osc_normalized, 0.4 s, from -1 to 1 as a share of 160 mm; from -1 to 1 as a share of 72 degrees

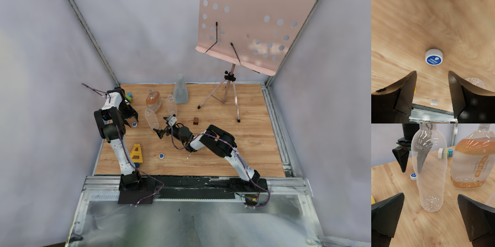R 339 197 103, 55 82 14, 83 -56 0, 90. L 384 390 43, -3 0 -100, 67 -74 -2, 51. Camera -146 8 964, 49 3 -87, 1 -100 -3

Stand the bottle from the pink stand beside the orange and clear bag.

[-0.009, -0.002, 0.192, 0.004, -0.003, 0.000, -0.99, 0.017, 0.003, 0.216, 0.001, -0.002, 0.000, -0.16]
